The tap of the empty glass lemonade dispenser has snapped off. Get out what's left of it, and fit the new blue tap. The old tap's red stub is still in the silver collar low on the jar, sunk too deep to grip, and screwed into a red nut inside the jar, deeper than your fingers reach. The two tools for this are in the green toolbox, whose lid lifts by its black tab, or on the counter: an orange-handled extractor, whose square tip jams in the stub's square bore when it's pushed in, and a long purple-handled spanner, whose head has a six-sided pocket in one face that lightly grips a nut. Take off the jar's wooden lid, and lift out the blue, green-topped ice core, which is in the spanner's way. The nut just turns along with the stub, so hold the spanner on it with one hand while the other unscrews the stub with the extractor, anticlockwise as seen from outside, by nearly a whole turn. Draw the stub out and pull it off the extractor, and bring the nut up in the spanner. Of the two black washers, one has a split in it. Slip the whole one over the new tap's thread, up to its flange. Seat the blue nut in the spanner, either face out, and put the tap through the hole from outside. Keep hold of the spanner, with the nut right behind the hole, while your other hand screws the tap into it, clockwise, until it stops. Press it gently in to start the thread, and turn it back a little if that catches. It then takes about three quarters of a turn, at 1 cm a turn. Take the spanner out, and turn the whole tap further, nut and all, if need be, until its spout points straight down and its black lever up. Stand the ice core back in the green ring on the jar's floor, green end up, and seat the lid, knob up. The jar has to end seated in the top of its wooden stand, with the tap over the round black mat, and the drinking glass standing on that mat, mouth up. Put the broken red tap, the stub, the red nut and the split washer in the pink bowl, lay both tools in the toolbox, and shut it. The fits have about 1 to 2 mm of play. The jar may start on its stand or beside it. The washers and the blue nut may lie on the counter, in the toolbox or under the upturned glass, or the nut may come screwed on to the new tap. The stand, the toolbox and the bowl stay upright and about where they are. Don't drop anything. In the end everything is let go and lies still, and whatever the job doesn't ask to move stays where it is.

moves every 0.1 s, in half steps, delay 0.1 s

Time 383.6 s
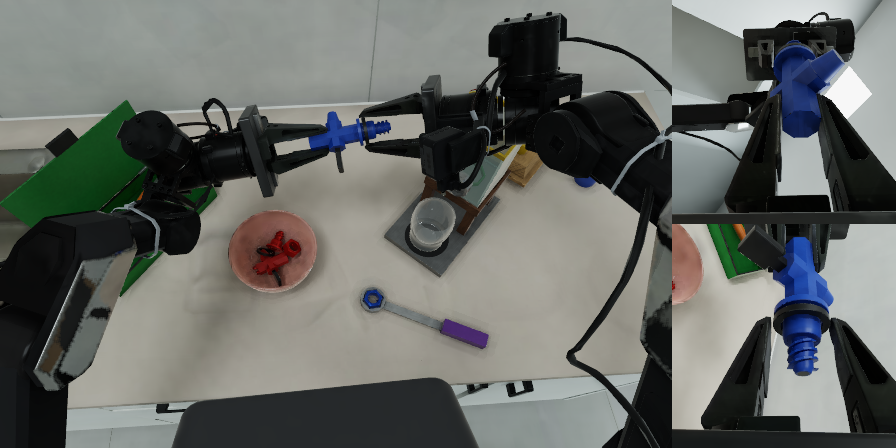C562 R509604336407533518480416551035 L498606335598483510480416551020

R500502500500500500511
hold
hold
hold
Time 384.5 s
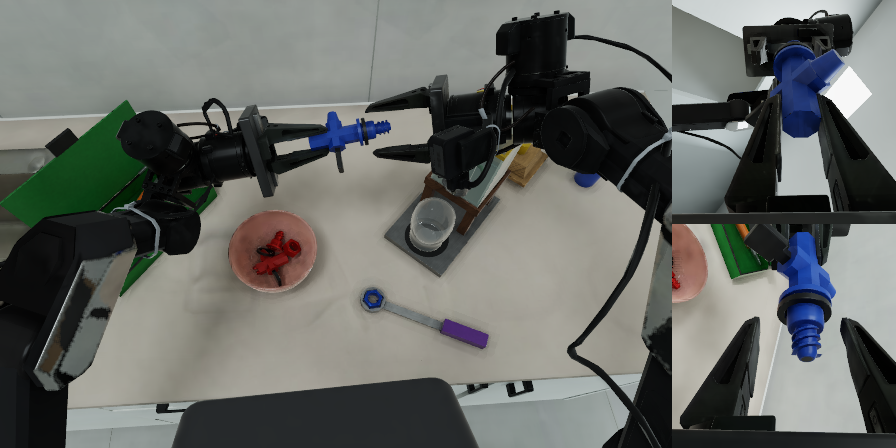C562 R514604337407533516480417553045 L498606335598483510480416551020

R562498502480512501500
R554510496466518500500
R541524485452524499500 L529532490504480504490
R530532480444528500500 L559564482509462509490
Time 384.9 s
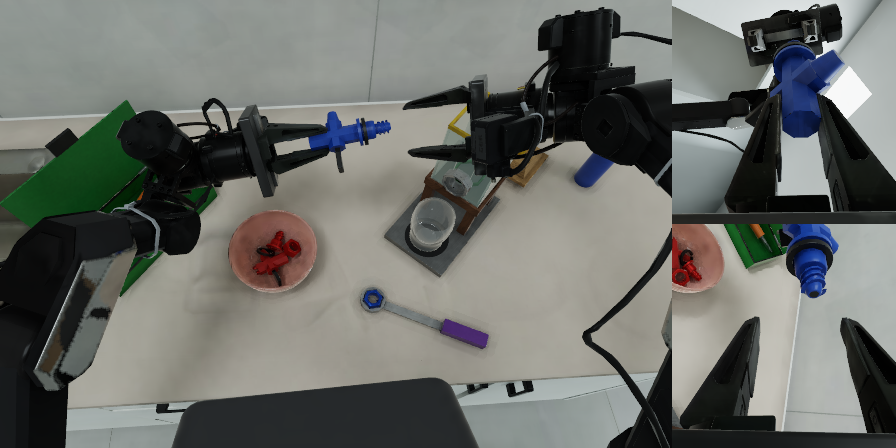C562 R523605336409536518485428568045 L498606336598483514478415548020

R522534478442532500500 L581588462505462512490
R522534478442532500500 L583590462505464514490
R520532475444534502500 L575586465507462517490
R520534475444536502500 L575586467509462517490
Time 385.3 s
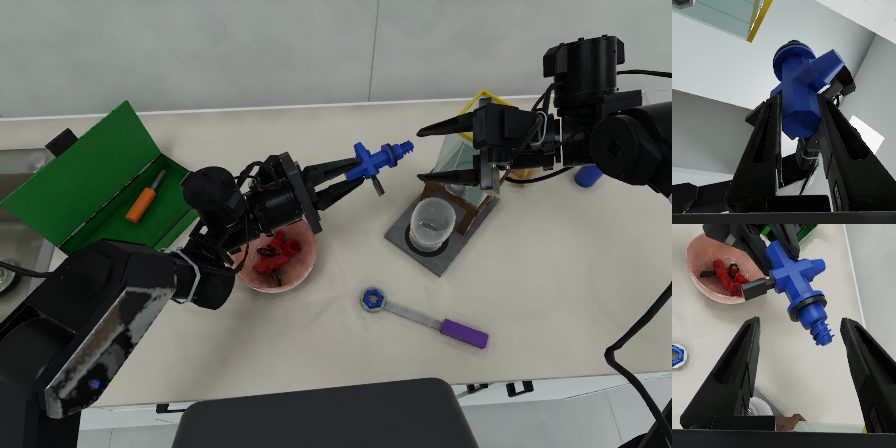C562 R527613331413545521507469595045 L512623333588490547473409532020

R520536473444534502500 L579588464509464519490
R516536471444534502500 L579590464507464519490
R518536473446538502500 L579580466507464519490
R518536473448538502500 L578574470509464519490
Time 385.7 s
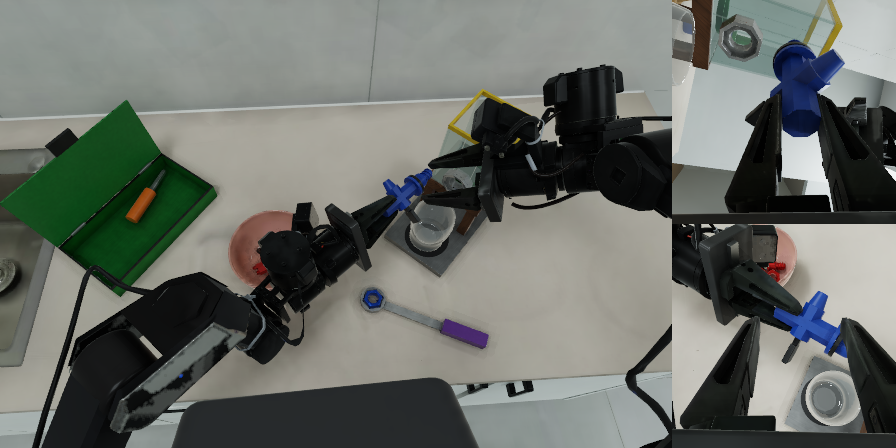C562 R531620327419553524534510594045 L525641328570499571479404519020

R518536473448538502500 L552538480505480510490
R518536473448540502500 L527510486
R516536473448542504500 L504490498
R516536471450542504500 L498486504
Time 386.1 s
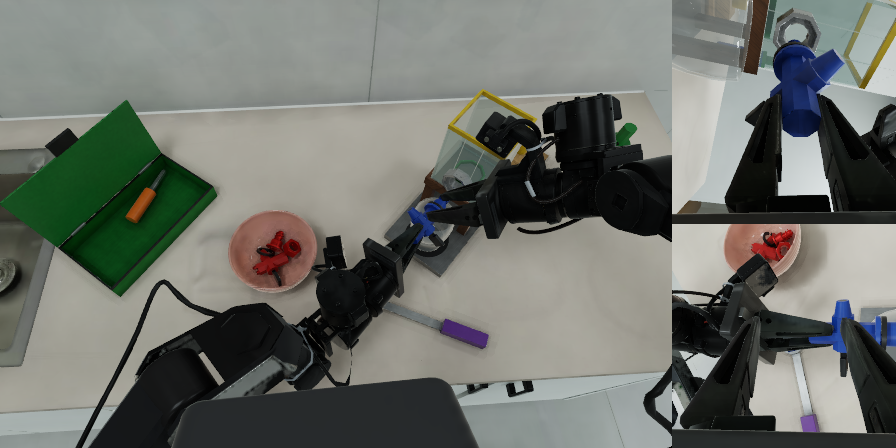C562 R534628322424561525558544568045 L533647325564501577483403516020

R518538471450542502500 L498490504
R518538471450544502500 L498490502
R516536473452546503500 L498492502
R516538473454546503500 L498494500
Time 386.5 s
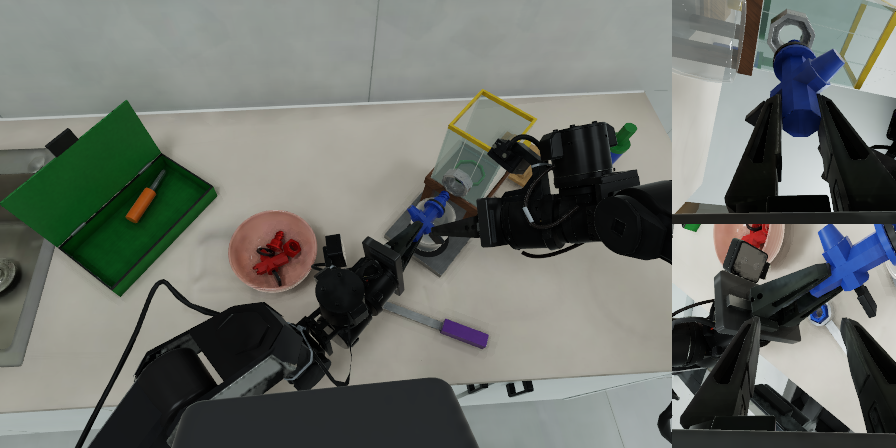C562 R538636316431568525573564525045 L533646325564500577482403515020

R516538471456546503500 L500500500
R518538471456548503500
R518538471456548503500
R518538473458550503500
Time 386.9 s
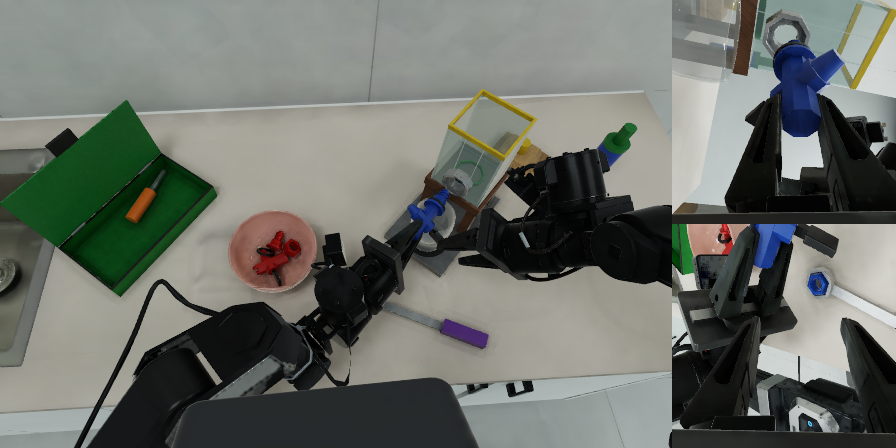C562 R541643311439575524571566476045 L532646325564500577482403515020

R518538471458552501500
R516538471458550501500
R516538471460552501500
R518540473462554501500
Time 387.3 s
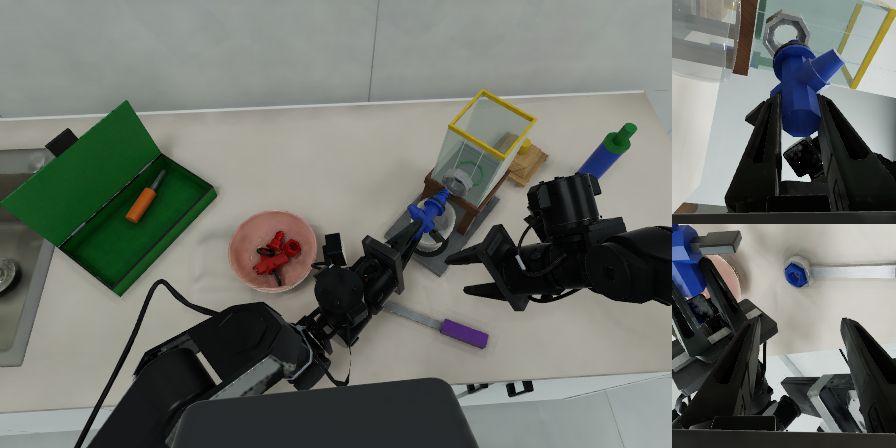C562 R545651306447582523552552432045 L532646325564500577482403515020

R518542469462554499500
R518542471462554499500
R516542471464554499500
R518542471464556497500
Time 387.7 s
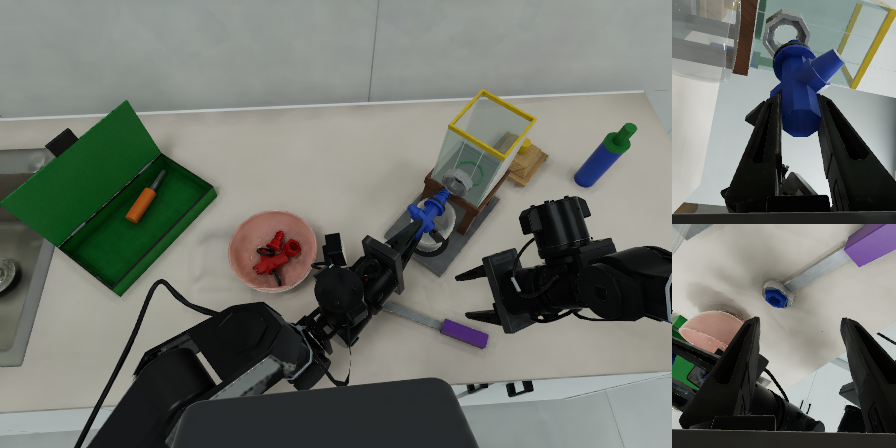C562 R548658302454587521522533408045 L532646325564500577482403515020

R518544469464556495500
R518542471466556496500
R518542471468558496500
R518542471468558494500
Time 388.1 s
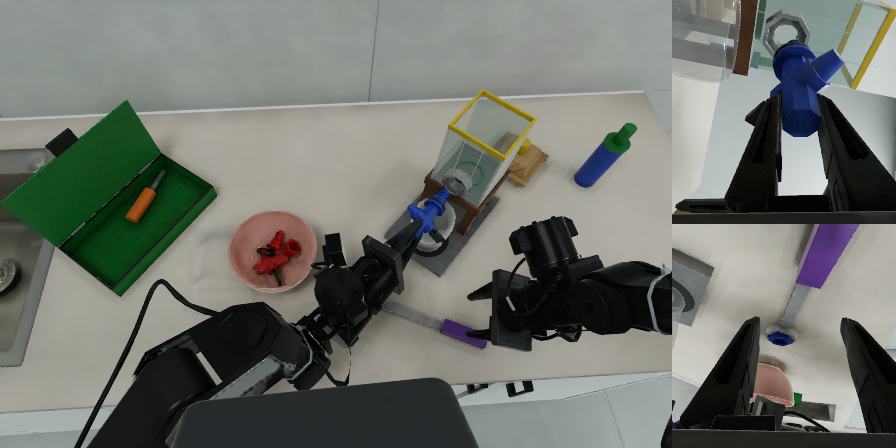C562 R552666296465592516475507403045 L532646325564500577482403515020

R509528481482532495500
R503512492494506498500
hold
hold
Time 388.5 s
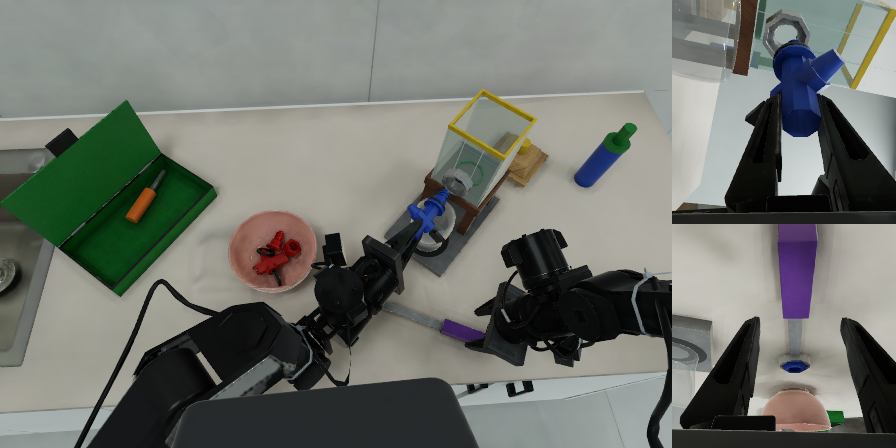C562 R554670293469594513461500408045 L532646325564500577482403515020

hold
R494520504
R485540507502498500500
R482552505
R484554503498496500500
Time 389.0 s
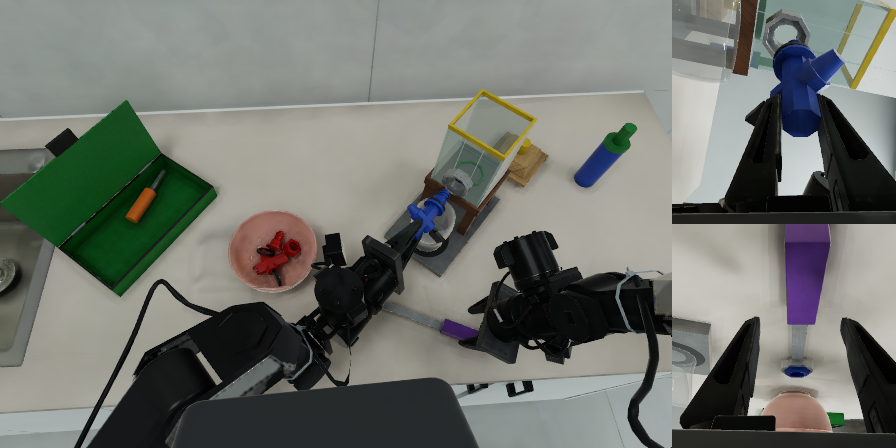C562 R552674295469594514462501407045 L532646325564500577482403515020

R488542501
R490532499
R494518498
R496510500
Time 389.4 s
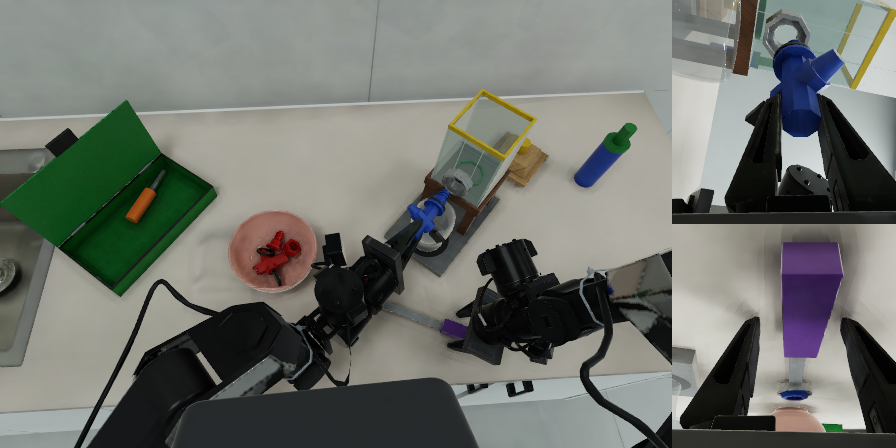C562 R549681296468594513464501407045 L532646325564500577482403515020

R498506500498502500460
R498504500500502500460
R500502500500500500469
R502502500500500500479
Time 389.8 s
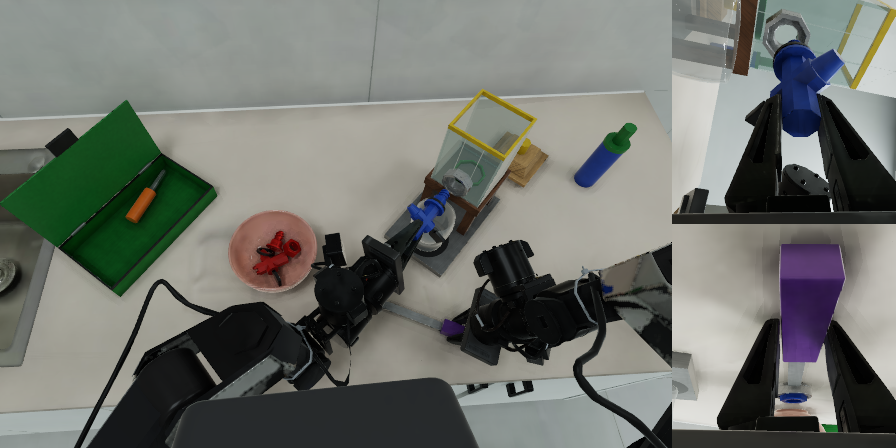C562 R549682295468594513463500407022 L532646325564500577482403515020

R502502500500500500479
R500502500500500500479
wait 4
R500484502 L504504504
R500466506 L506508506500502502490
R504450496502498500490 L507510509
R505440492508496501490 L507510511
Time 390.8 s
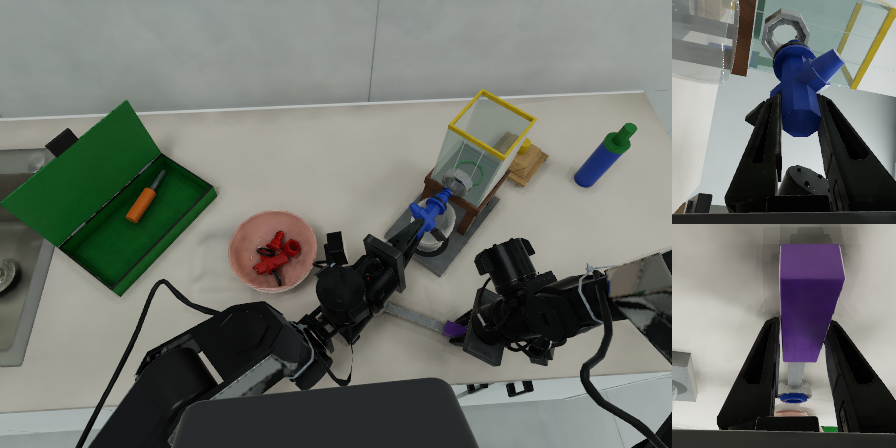C562 R550678295469594511463499407022 L533646326564500576482403515020

R514440467508492501490 L509506511
R522444443508488501490 L509506509
R534446424516480499490 L506504506
R540444417526474498490 L502502502
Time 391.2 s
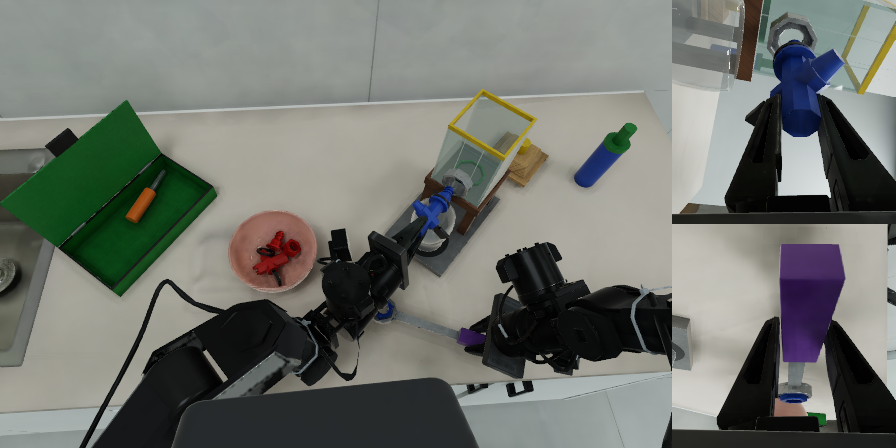C562 R553670287469594513470504405022 L535647327564500577482403515020

R539434427540470499490
R537428438552466500490
R531420460560466500490
R528418474564468499490
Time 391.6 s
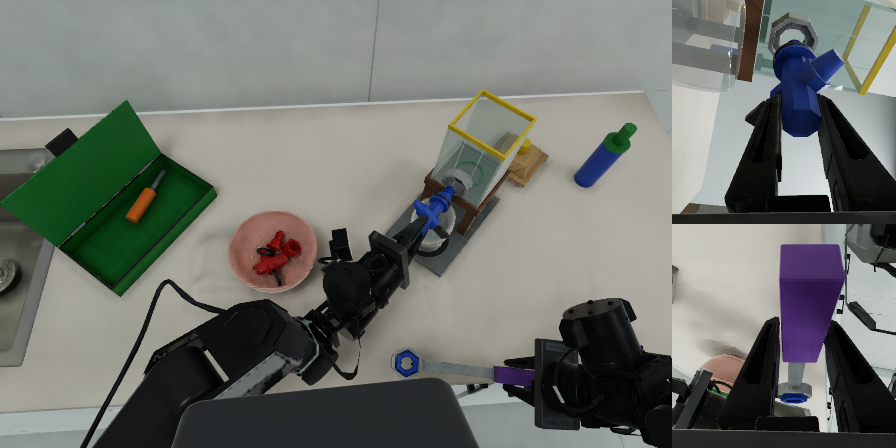C562 R561658274467589530493530405022 L535647328564500576482403515020

R525412492567470493490
R522406502567470489490
R519400513561470482490
R520394524558474476490
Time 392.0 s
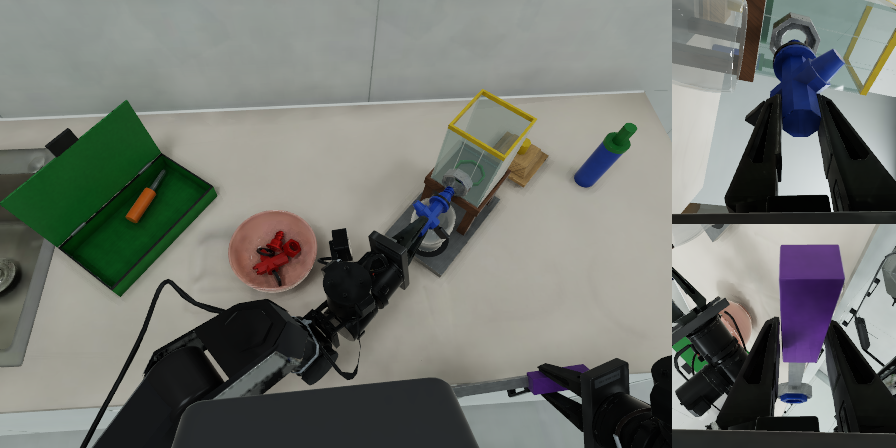C562 R566641272463572559523569431022 L535647328564500576483403515020

R519392535550476468490
R517390543547476461490
R512390557539476457490
R509394567531478454490
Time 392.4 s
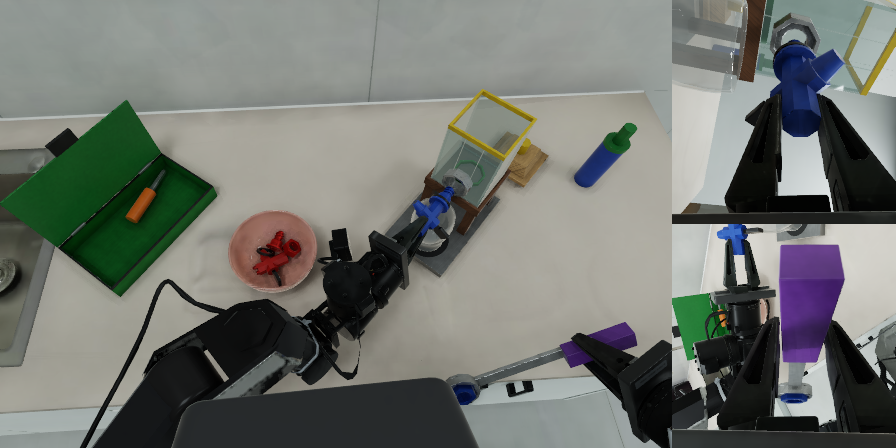C562 R569621280468560573555575463022 L535647328564501576483403515020

R504400577527480454490
R502404580525480454490
R496410584521480455490
R496412590519482459490
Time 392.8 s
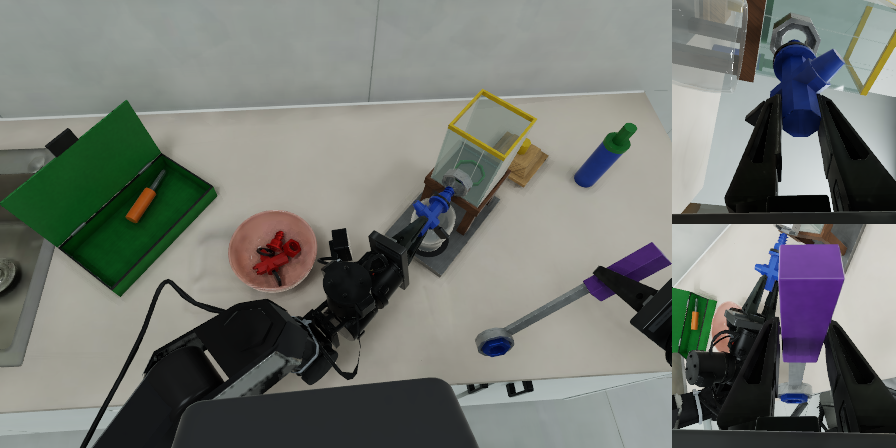C562 R570603295476556579582555485022 L535647328564501576483403515020

R491418594519482461490
R491422598519484463490
R487428601517486465490
R486432605516486467490
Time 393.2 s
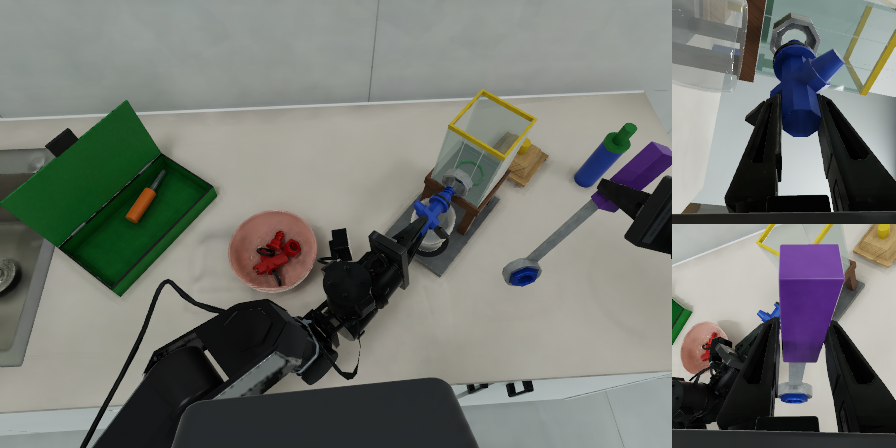C562 R568588313481553583595531502022 L535647328564501576483403515020

R482440607518488471490
R482444609518490473490
R476452611520492477490
R474456612519492483490
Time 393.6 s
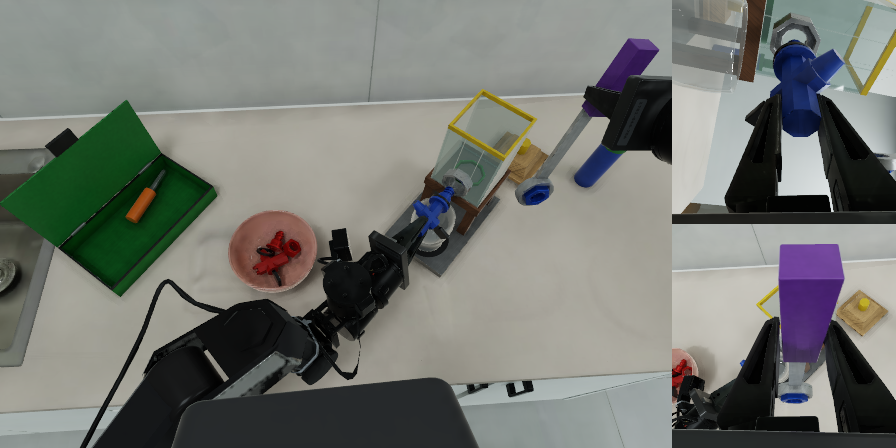C562 R564578334484546587599510513022 L535647328564501576483403515020

R472470606519494487490
R471476602519496491490
R478494579514498495490
R486504559512498497490
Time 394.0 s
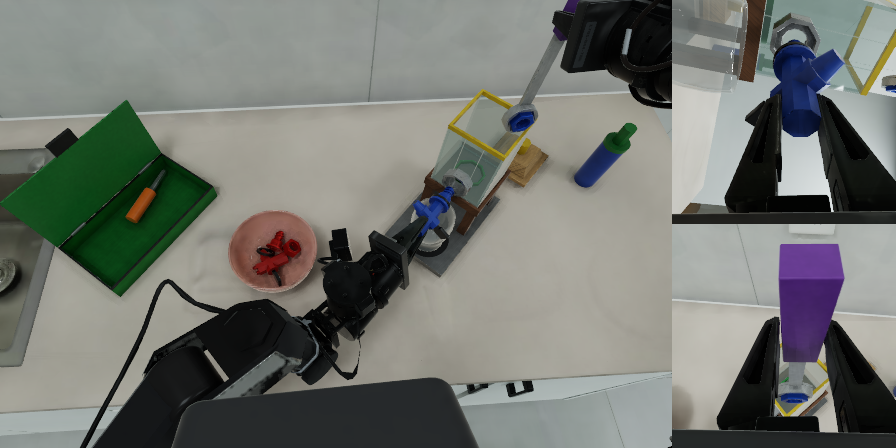C562 R560574351484538591599502517022 L535647328565501576483403515020

R496504528506500496490
R501494508
R502488498
R502486496
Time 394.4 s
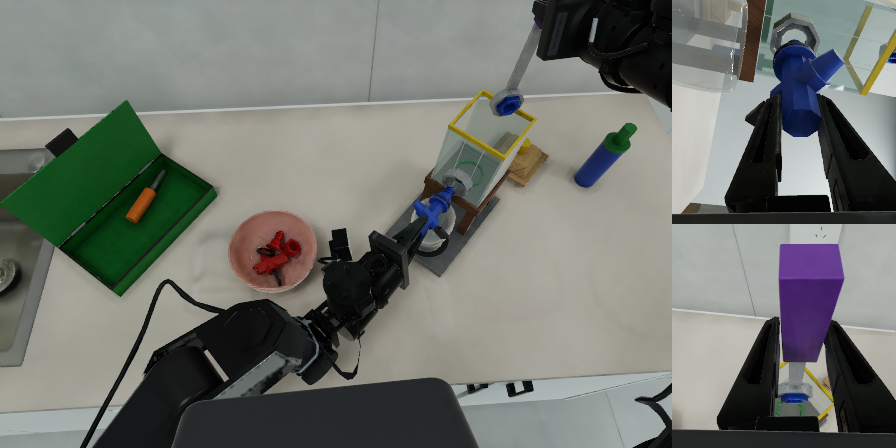C562 R558577357484537592599500517022 L535647328565501576483403515020

R504486496
R504488496
R502488496
R500492498
hold
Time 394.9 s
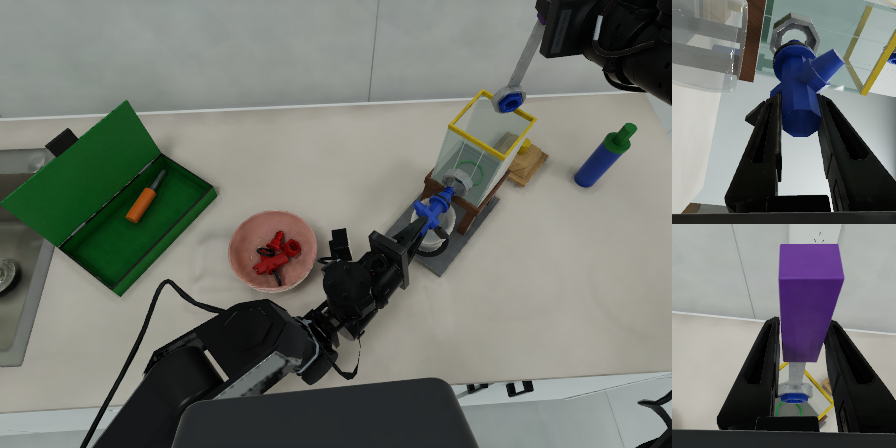C562 R558575357484535592599500517022 L535647328565501576483403515020

hold
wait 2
R490528495502512498490 L502498500
R480556493502524496490 L504496498500500498490
R469582488496534496490 L506496502
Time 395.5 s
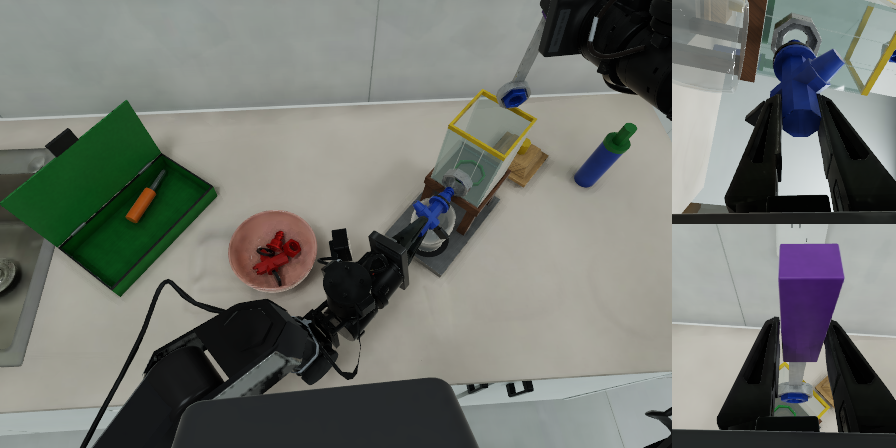C562 R558579357495532594600497507022 L535647328565501576483403515020

R472584494496544496490 L507496509
R476578498496548496490 L507498511
R478574502496550498490 L507500509
R479576507496550496490 L504500506
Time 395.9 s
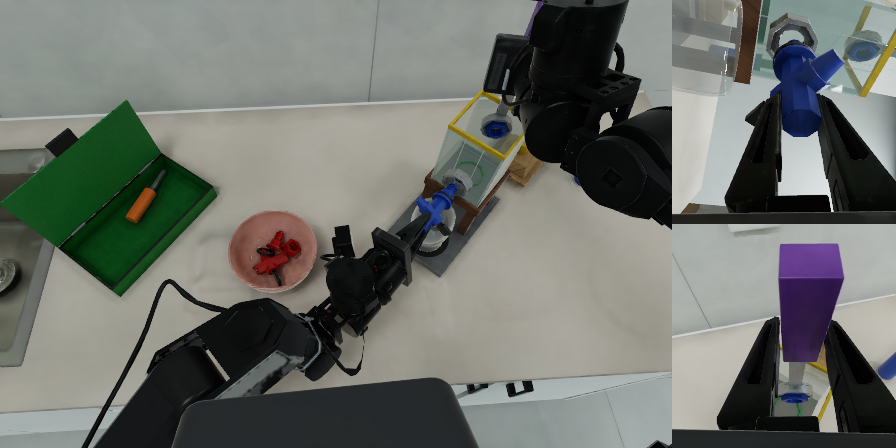C562 R557591356530533590595496470022 L536647329565500576482403515020

R479574509494550496490
R481572507494544496490
R479570509494536494490
R483566507494526494490
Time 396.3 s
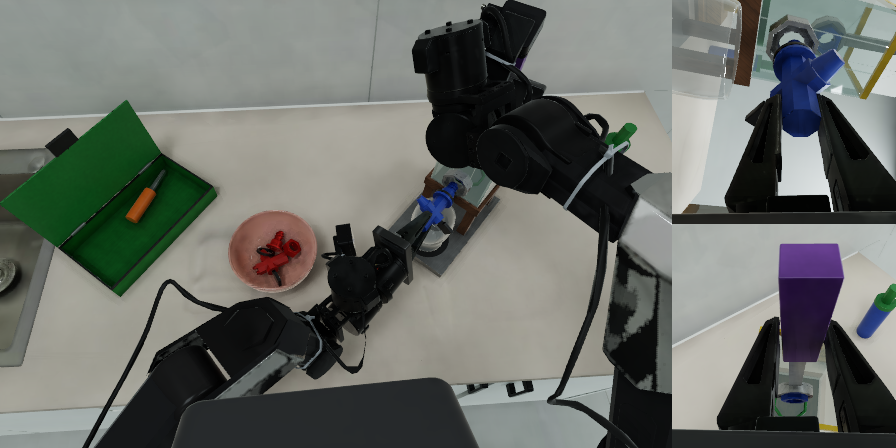C562 R555603356556533576582494443022 L536647329565500576482403515020

R485558507494514494490
R492534503496506496490
R496512500
hold
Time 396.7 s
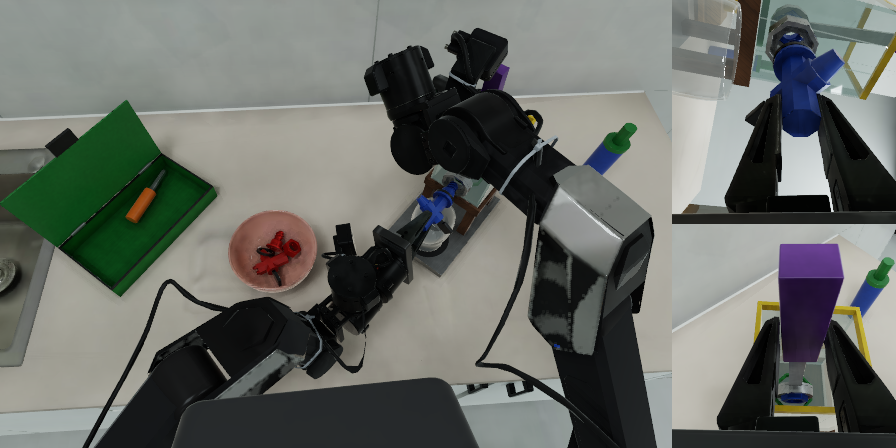C562 R553612357564533569576490435022 L536647329564500576482403515020

hold
hold
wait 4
R498502498 L502498500
R498504496 L502494500
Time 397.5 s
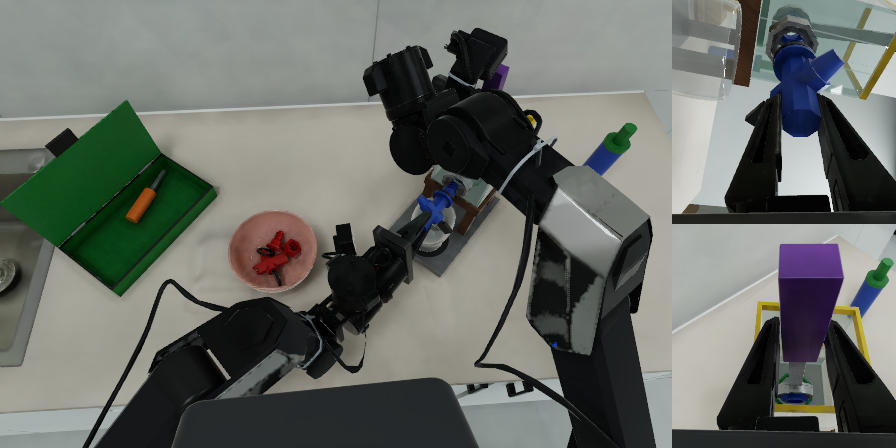C562 R553611357564533569575490435022 L537647329565500576482403515020

R498504496 L504498502
L506502504
L506502506
R502496500 L506504506
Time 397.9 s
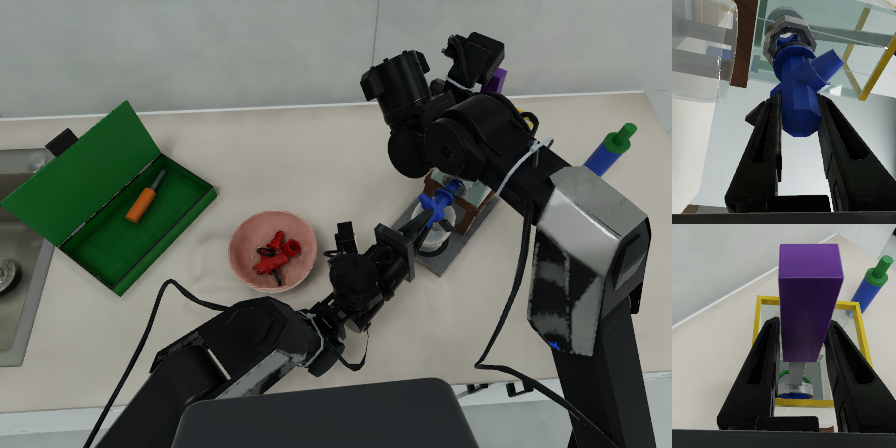C562 R553612356564533569576489435022 L537646330564500576482403515020

L507502511
L509498513
L507498509
L504498504
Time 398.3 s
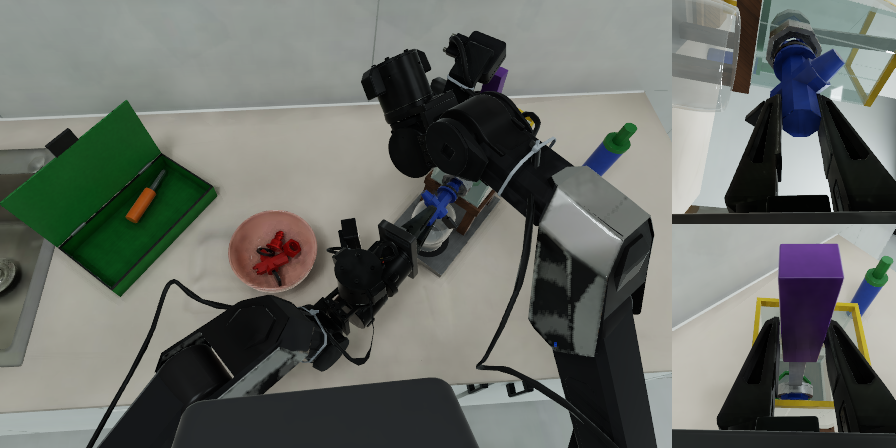C562 R553612356564533569575490435022 L539647332564500576482403515020

hold
hold
hold
R498500500 L502496498500500502490
R496502498 L504494498
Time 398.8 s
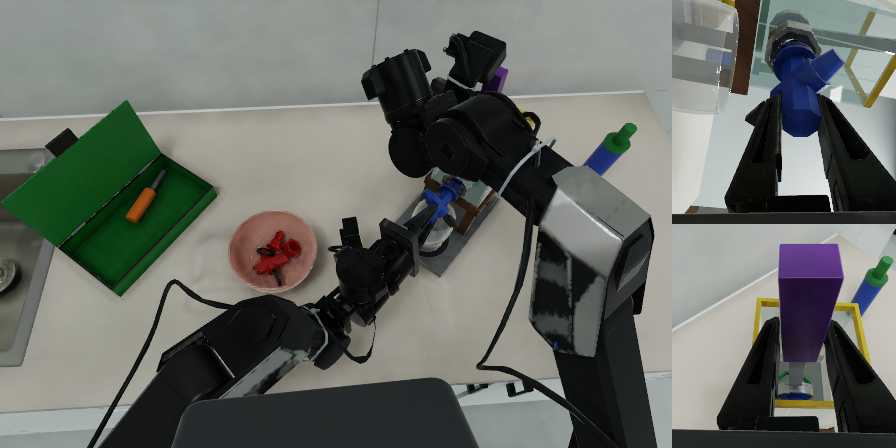C562 R553612356564533569575490435022 L539647332565500576483403515020

R498502498 L504496502
R496504498 L506496506
R496502500 L506500506
L506502506
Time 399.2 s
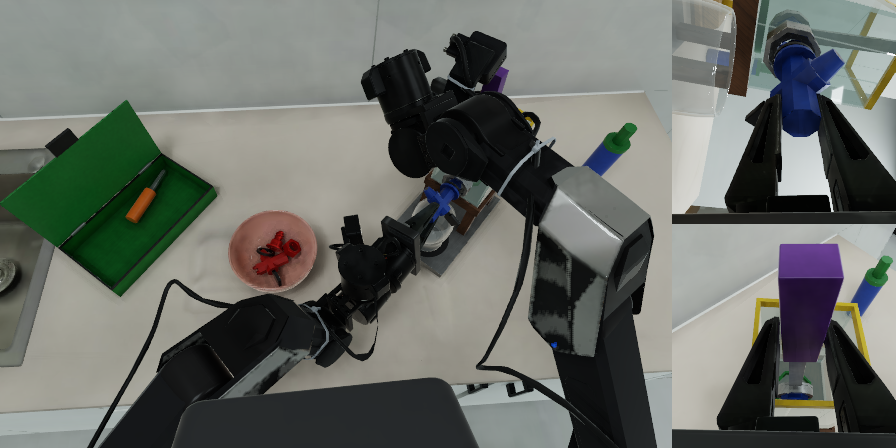C562 R553612356564533569575490435022 L540646333565500576483403515020

L505502508
L507498509
L507498509
L507498509
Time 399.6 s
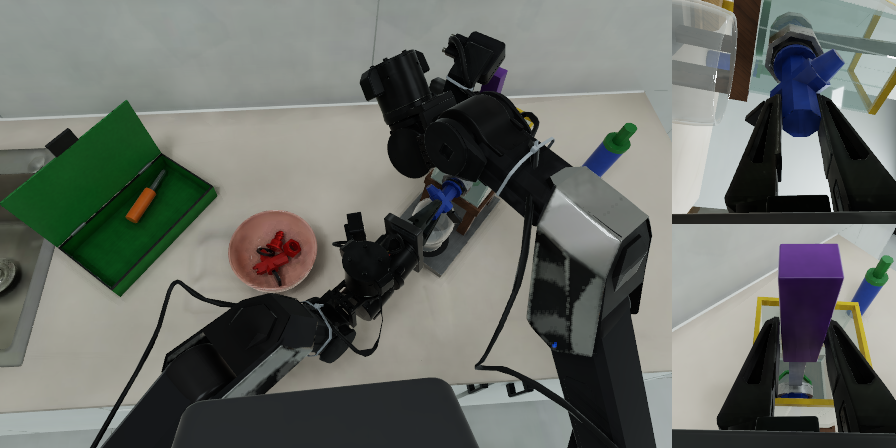C562 R553612356564533569575490435022 L541647334564501576483403515020

L504498506
L502496502
hold
hold
